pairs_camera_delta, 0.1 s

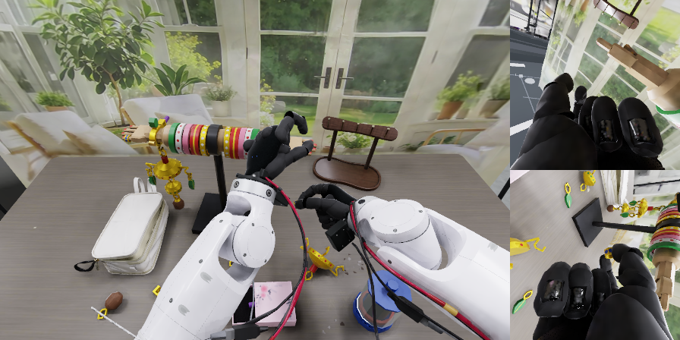R 98 72 616, -94 -7 33, -33 1 -94, 16, tips -13 -141 202, -3 -155 195, -10 -117 108, 4 -115 106, 15 -113 97. L 106 -69 542, 95 -24 21, -30 -89 34, 14, tips -8 146 194, -1 154 180, -8 129 111, 4 125 96, 20 119 86. Camera 690, -1 -73 -68

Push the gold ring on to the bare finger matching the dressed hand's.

R: position x=+17 y=-29 z=+9 rotation rx=-4.8 ry=+0.5 rz=+8.4 grip=-6 thumb thumb_x=+0 thumb_y=+0 thumb_z=+0 index index_x=+0 index_y=+0 index_z=+0 middle middle_x=+0 middle_y=+0 middle_z=+0 little little_x=+0 little_y=+0 little_z=+0 | L: position x=+0 y=+0 z=+0 grip=+2 thumb thumb_x=+1 thumb_y=+0 thumb_z=+0 middle middle_x=+0 middle_y=+0 middle_z=+0 ring ring_x=+0 ring_y=+0 ring_z=+0 little little_x=+0 little_y=+0 little_z=+0
